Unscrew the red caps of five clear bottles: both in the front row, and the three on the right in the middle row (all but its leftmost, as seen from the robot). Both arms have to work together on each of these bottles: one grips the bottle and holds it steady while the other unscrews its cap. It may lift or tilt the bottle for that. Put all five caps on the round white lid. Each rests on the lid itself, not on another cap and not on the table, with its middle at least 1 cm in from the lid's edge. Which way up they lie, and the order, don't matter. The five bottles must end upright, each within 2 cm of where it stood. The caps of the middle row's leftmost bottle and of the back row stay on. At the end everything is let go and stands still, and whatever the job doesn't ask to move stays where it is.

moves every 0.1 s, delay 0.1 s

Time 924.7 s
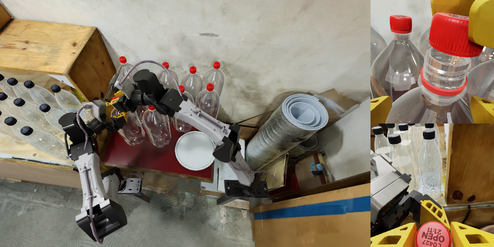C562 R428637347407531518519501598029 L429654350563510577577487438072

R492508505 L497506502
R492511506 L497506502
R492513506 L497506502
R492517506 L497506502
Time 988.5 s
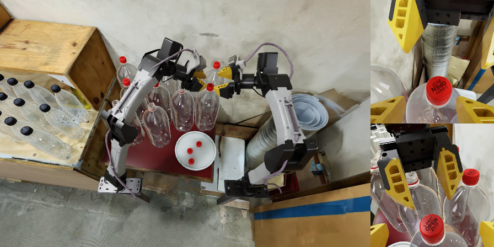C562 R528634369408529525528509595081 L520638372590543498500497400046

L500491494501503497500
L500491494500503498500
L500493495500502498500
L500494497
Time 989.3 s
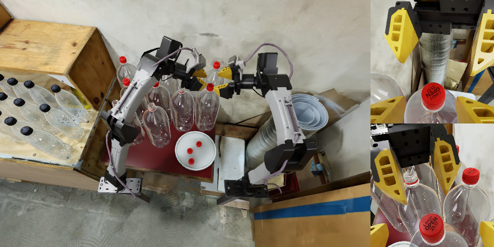C562 R528635369408529525528509595081 L520635370591541496497498400046

hold
L499498498
L499496498
L498495498
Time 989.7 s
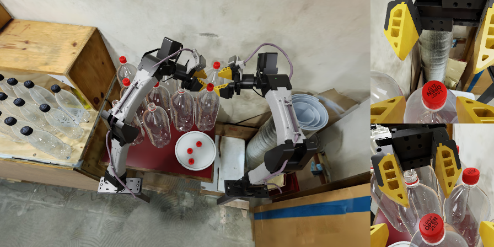C562 R528635369408529525528509595081 L520637371591541496497497400046

L498493498
L499494498
L499495498
L499496499
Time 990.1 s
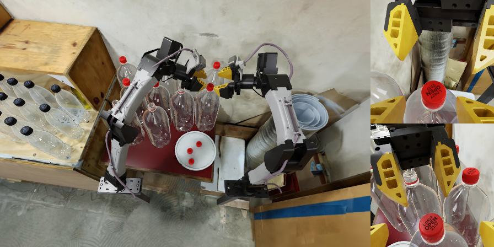C562 R528635369408529525529509595081 L520636371591541496497497400046

L500498499
hold
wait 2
R495502500500499502500
R490504500500499505500
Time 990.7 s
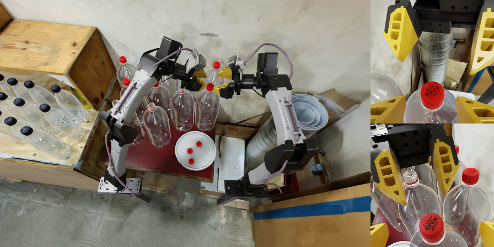C562 R528635370408529525529508595081 L520635370591541496497498400046

R488506499498499507500
R488507496495498508500
R486507494494497508500
R486507494495497508500
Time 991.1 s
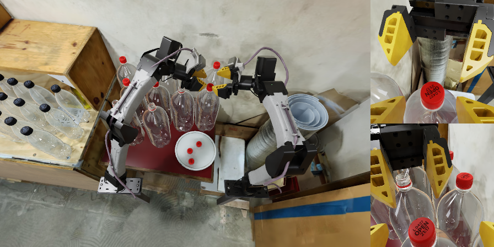C562 R527636372407522529530504595081 L520635370591541496497498400046

R486509494495497508500
R487511493494497507500
R488519493494496506500
R489526494495496505500
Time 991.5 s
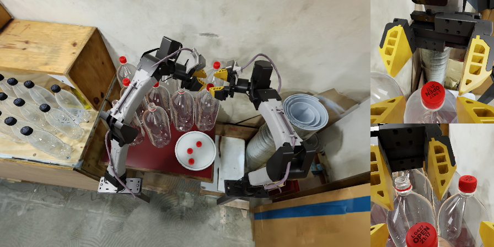C562 R524639372406515529530504595081 L520635370591541496497498400046

R491532494495496504500 L505503498500501501500
R493535494494497502500 L509506496500502501500
R494531494495497501500 L514511497500502502500
R494526495496497501500 L518516497500503502500
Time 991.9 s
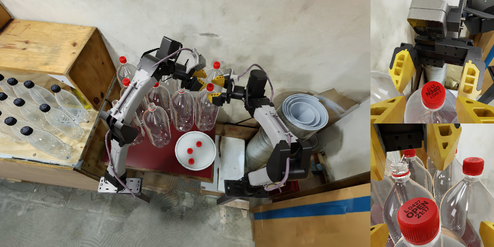C562 R523649372405512529530506595081 L520635370591541497497498400046

R494518496497497501500 L519519499499503502500
R494514497497497500500 L518522502499502503500
R494510497497497500495 L516525505498501503500
R494509498498497500495 L515526507498501503500
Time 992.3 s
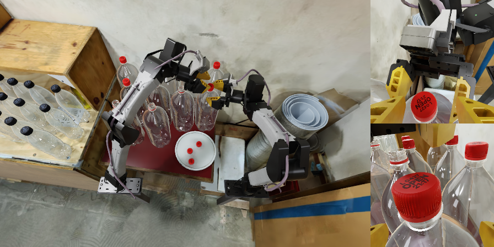C562 R523654371405512529530507595080 L524635367591541495495500400046

R494509498498497500495 L512527507496501504500
R494509498498497500495 L510529507495501504500
R494508498498497500495 L509528507495501504500
R494508498498497500495 L508526506495501504500
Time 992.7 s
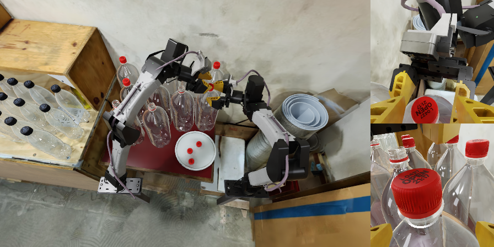C562 R523654371405512529530507595073 L525635368591541496494502400046

R494508499498497500495 L508525506496501504500
R494508499498497500495 L509525506496501504500
R494508499497497500495 L507521505496501503500
R495509499497497500495 L504511503
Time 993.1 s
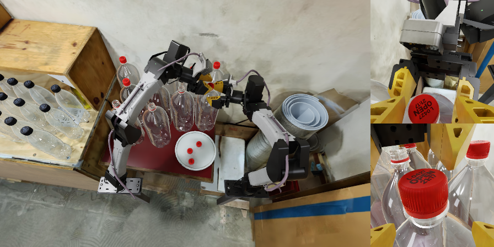C562 R523654371405512528529507595067 L526640369590543494494498400046

R495508500497497500495
R496508501497498500495 L500496499
R497508501497499500508 L500496499
R498508502497500499500 L500496499
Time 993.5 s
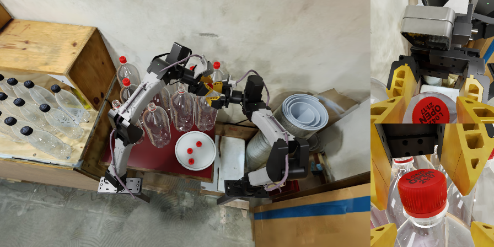C562 R522654370404511526527506596065 L527643369590544493494497400046

R499508502497500499500 L500498499
R500507502 L500498499
R500506502
R500506502
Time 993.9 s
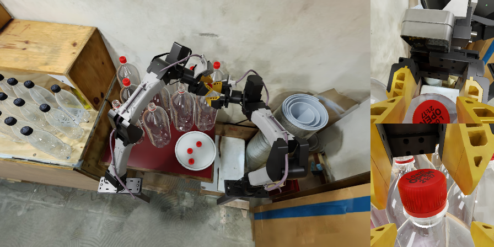C562 R521654370404511525526506596065 L527642369590544493494497400046

R500507502
R500507502
R500507502
R500507502
R500506502
R500507503
R500507503
R500507502 L500499499501500500494
R500507502 L500499499501500500494
R500507502 L500499499501500500488
R500507502 L499499500501500500488
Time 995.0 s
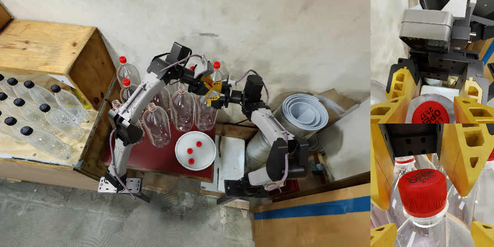C562 R521654370404511525526506596065 L527642369590544493494497400039

R500507502 L499500500500500500488
R500507502 L499499500500500500490
R500507502497501499500 L498499501500498500491
R500507502 L499498501499496500494
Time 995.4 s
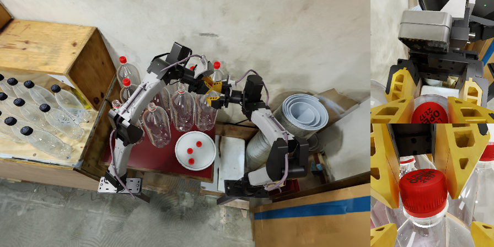C562 R521654370404511525526506596065 L527642369590543493493498400029

R500506502 L498499502499492501494
R500507502 L498499503498489501504
R500506502 L498499504498484502500
R500506502 L498499505498481502500
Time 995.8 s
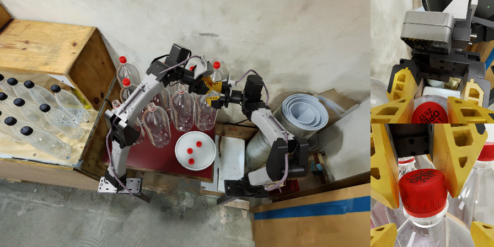C562 R521654370404511525526506596065 L527642369591542498498499400029

R500507502 L497499506498477502500
R500507502 L497499506498474502500
R500507503 L496499507498472502500
R500507503498502499500 L496499507498471501500
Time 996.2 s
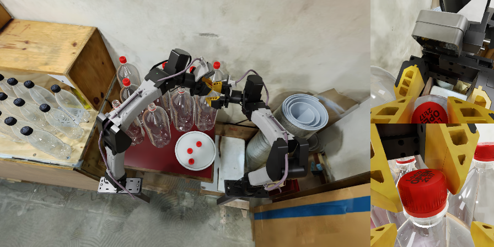C562 R521654370404511525525506597065 L527642370589543516518499402029

R501506503498502499500 L495499507498472501500
R501507503497502499500 L495499507498472500500
R501506503497502500500 L495499507498473500500
R500506502 L495499507498473500500
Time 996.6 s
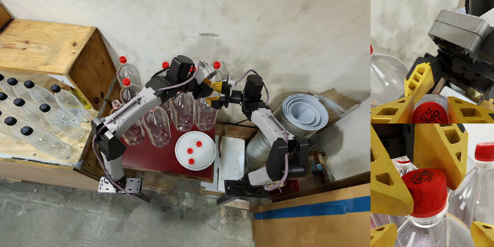C562 R521654370404511524525505597065 L527642371582544537541500409029

R501507502497502500500 L494500506499473500500
R501507502497502499500 L494502506499473499500
R501507502497502499500 L494502505499473499500
R501506502 L494502505499473499500
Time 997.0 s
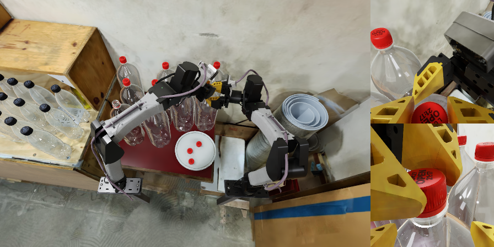C562 R521654370404511524525506597065 L526642372570544556562501421029

R501506502 L494501505499473499500
R501506503498502500500 L494501505499473499500
R501506503497502499500 L494500505499473499500
R503508504496503499500 L496500506500472498500
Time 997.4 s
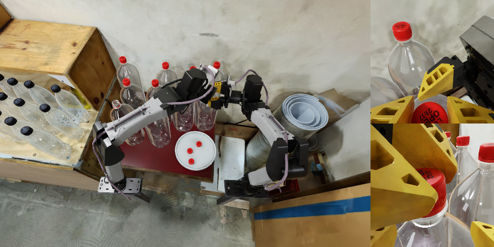C562 R521654369403510523523505597065 L524642372555544571578501438029

R503507506497504499500 L498500506500473498500
R503507506497504499500 L499501506500474498500
R503507506497504499500 L500501505500479498500
R503507506497504499500 L502502504501484498500
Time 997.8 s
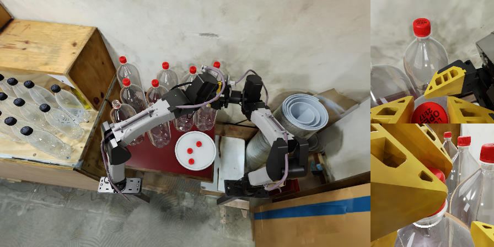C562 R520654369403510522523505597065 L523642372538545581590502457029

R503507506497504499500 L503500503501490498500
R503507506497504499500 L503499503500494499500
R503507505497503499500 L504497503500496499500
R503507505497503499500 L504496503500497499500
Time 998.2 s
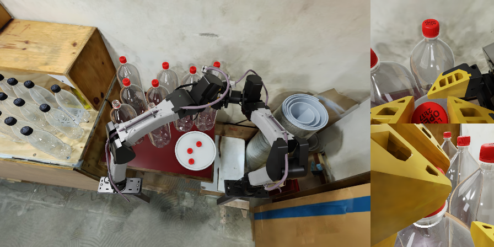C562 R520654369403510522523505597065 L523641372531544584594501465029

R503507505497504499500 L504499503500497499500
R503507505497503499500 L504502503500497500500
R503507505497503499500 L504505503500497500500
R503506505497503499500 L504505503500497500500
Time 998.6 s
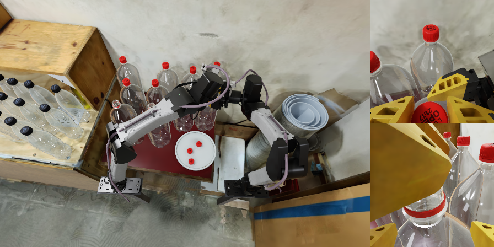C562 R520654369403510523523505597065 L523639372531544584594500465029

R503506505497503499500 L504505503
R503507505497503499500 L504505503
R503506505497503499500 L504505502
R503506504497503499500 L503503501
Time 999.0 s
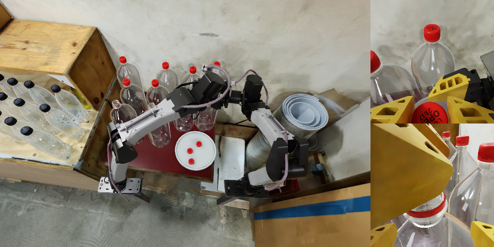C562 R521654369403511523524506597065 L523640373529544585594501467029

R502506504498502499500 L502501500
R502506503 L502499499
R501506503 L502500499
R501506503 L502500499
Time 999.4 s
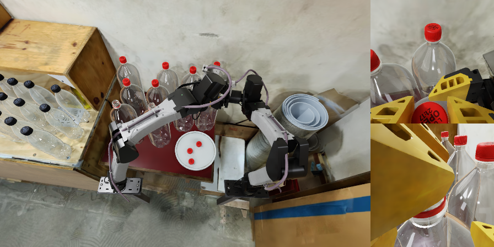C562 R521654370404511524525506597065 L523640373528543586595501468029

R501506503 L502501499
R501506503 L502501499
R501506503
R501506502
R501506502
R501506503
R501506502
R500503501499501500500 L500498500
R500500500500500500500 L500494500
L500492500
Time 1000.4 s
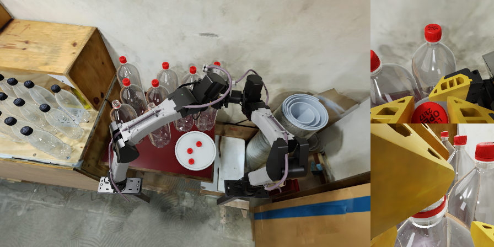C562 R521654370404511524525506597065 L523640373528544586595501468029

L500489500
L499490499
L496492500
L495490501
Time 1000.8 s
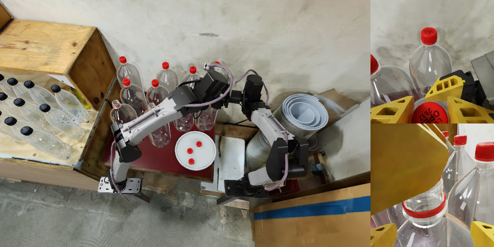C562 R521654370404511524525506597065 L525637372530544585594501467029

L494488500
L493489499
L492491498
L486491499500501501500
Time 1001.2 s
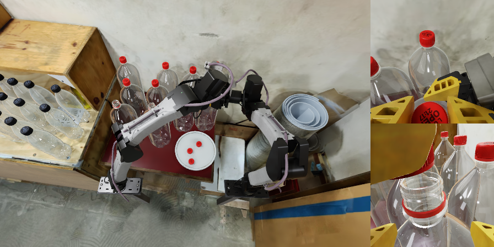C562 R521654370404511524525506597065 L525635371531544584594500466029

L481488499500503501500
L475486489500510501500
L469484478500516501500
L468494466501518500500
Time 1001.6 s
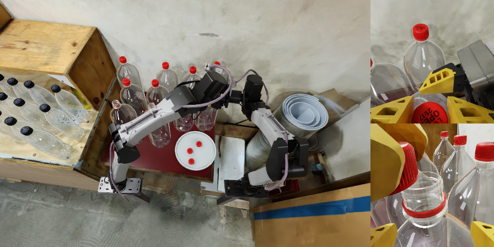C562 R521654370404511524525506597065 L525637368536547581591500459029

L471507459500518500500
R500499500501500500514 L476530453499518503500
R500498501502500500506 L483547451497518505500
R500496501503500500514 L486555448497519506500
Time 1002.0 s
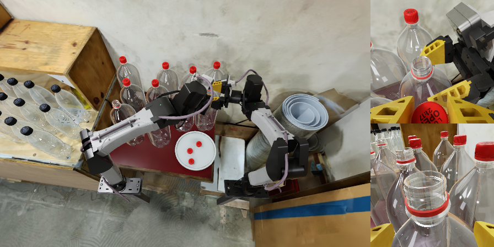C562 R521654370404511524525506597073 L518641355551546572582498443029

R500490501504500501510 L485553449497518505500
R501485500506500501509 L484549450498517504500
R501475497509500501500 L483547451499517503500
R501471497509499501500 L484549451499517504500
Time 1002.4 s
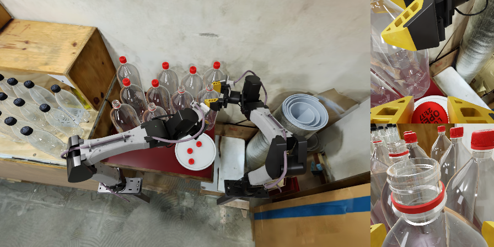C562 R521657371404512525526509596085 L517661337562553558569498427029

R501468497508499501500 L484552452499517505500
R501461497509499501500 L490555460499517505500
R501455497511499502500 L494557468500517504500
R501448497514499502500 L501563483500515505500
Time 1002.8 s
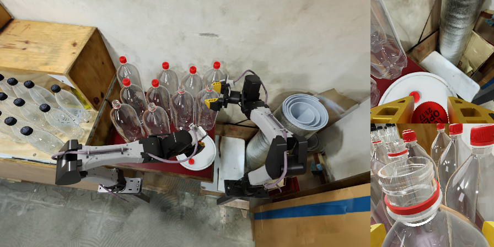C562 R521657371404514524526513596086 L516678321570556543554498416029

R501443497515499502500 L506569493500515506500
R501438496516499502500 L509577499499515508500
R501434496518499502500 L507582499499515510500
R501432495519499499500 L501573503500511508500
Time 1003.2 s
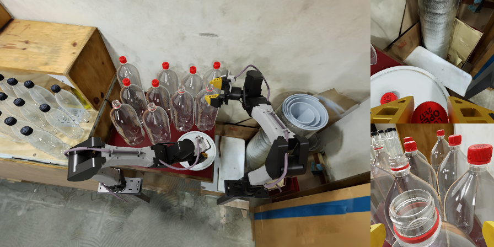C562 R521651372404514525526511596086 L523698317576558530539497408029

R501431495519499497500 L497565503500508507500
R501431495519499495500 L491550504501504505500
R501434496517499493500 L487540506501501504500
R501448496512499493500 L485526507501500503500
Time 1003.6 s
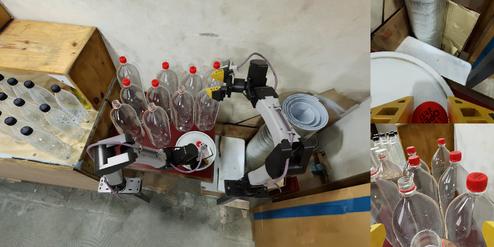C562 R521639372405519524527511596086 L526717316576561523530498405029

R501457496509499494500 L485518508501499503500
R501464495508499496500 L486511508501499503500
R501466494509499498500 L487508508501498503500
R502467494511499500500 L487507508502498502500
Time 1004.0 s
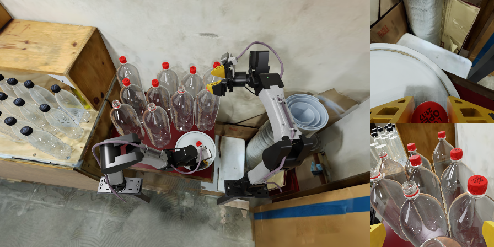C562 R521635372407528522527517595086 L526720315576561522529497404029

R501467494513498501500 L487507508502498502500
R501469494513498502500 L486508508501498503500
R501470493512498502500 L486508508501498503500
R501470493512498502500 L489505507501498502500
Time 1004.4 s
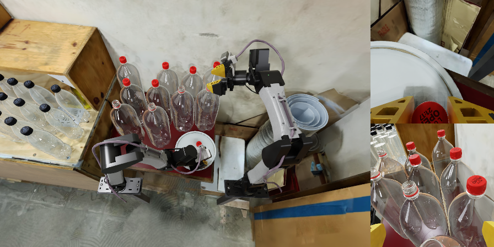C562 R521634372407529522528516595086 L525721316575562522530498405029

R501473493511499502500 L493502504
R501481493507499502500 L497499503
R501486492505499502500 L500497503
R501488493503499501500 L501496502
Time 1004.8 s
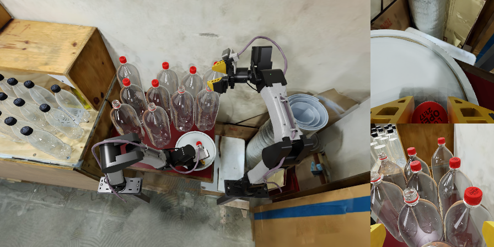C562 R521629372407527524527509596086 L522724317574564523531499405029

R501491495 L501496501
R501496497 L501496501
L501496500
R500502499 L501497500
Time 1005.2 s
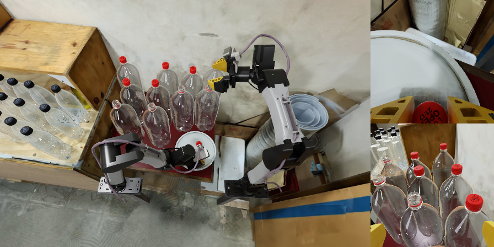C562 R521626370406525524526506596086 L522723317574563523531499405029

R500502500 L501496500
R500502500 L501497500
L501497500
L501497500
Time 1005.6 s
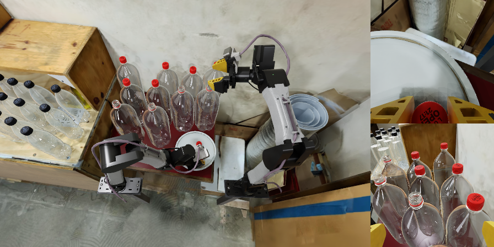C562 R521626370406526524526507596086 L522723317574563523531499405029

L501498500
hold
hold
hold
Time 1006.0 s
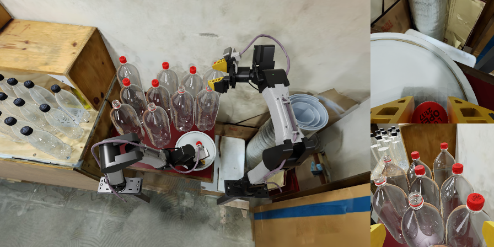C562 R521626370406526524526507596086 L522723317574563523531499405029

R495502502 L500499500500500500518
R491503503499502499500 L500499500500500500518
R477504503499503497494 L501496500501500499510
R466507504499505496494 L501493500
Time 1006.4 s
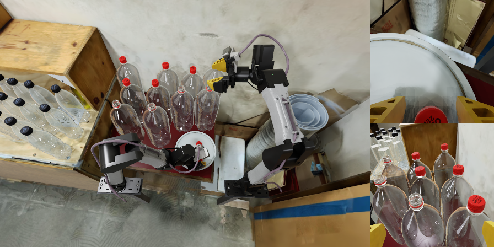C562 R519626370406525523525506597085 L522722317574563523531499405046

R458509506498506495488 L502485501501500497500
R457512508496508494490 L503478501502500496500
R457514511496509493488 L499468500501500499500
R455513515497510493492 L496461499500500502500
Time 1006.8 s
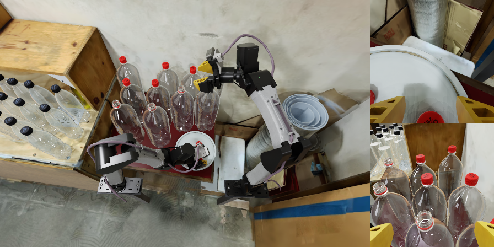C562 R505626367407529523525503597070 L523717317576560524531499405046

R454511519498510493489 L493443502500499500500
R454511519498510493492 L493426504502497497500
R455513519498510494489 L488420506503496494500
R456517517498510494493 L485419506504495493500
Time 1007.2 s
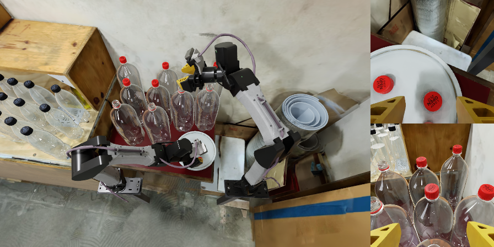C562 R489626368409534525527501596056 L516702316573565523532499405046

R459522516498509494491 L481423507504494494500
R461525516498509494494 L479424507504494495500
R470522515499508495495 L479422508504494495500
R478518514499507497500 L478422507504494494500
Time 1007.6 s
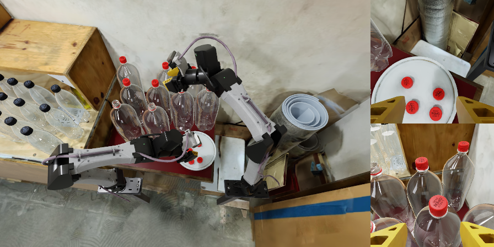C562 R476631368412539528531501595046 L508679316573562528535500406046

R487511513500506499500 L478423510504494494500
R492506512500505500500 L476425512504494495500
R494506511500504499500 L476427519505495495500
R494507510499503499500 L475429523505495496500
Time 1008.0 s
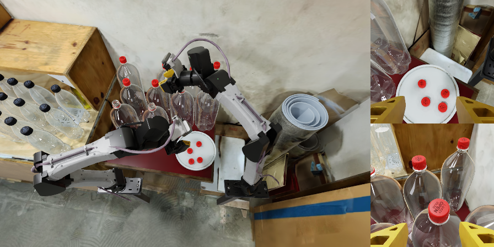C562 R473633369414540530533500594045 L499655319574558535542501409046

R494507509499503499500 L474433525505496496500
R495509509499503499500 L475436524504498496500
R496509507 L472454528504499497500
R497505505 L469469531504499497500
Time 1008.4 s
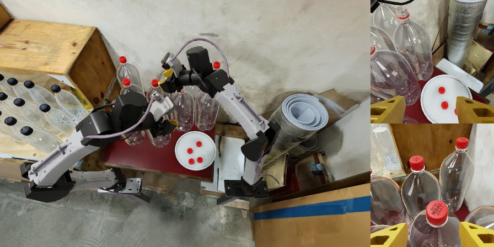C562 R472634370414541531534501594045 L486632329572551546551504414046

R498501503 L462486535504499498500
L458494536505499498500
R500498500 L455496536506499497500
R500497500 L456499535506500497500
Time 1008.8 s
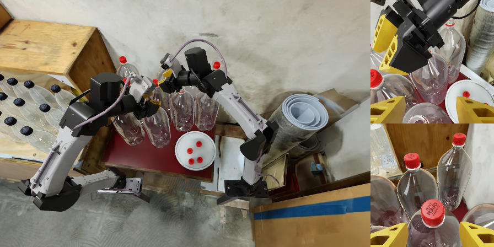C562 R472636372415542532536501593045 L469627344567546558563507422046

R500498499 L468506536504506497500
R500498499 L479511537503510498500
L500518536500520499513
L514523535498526499513
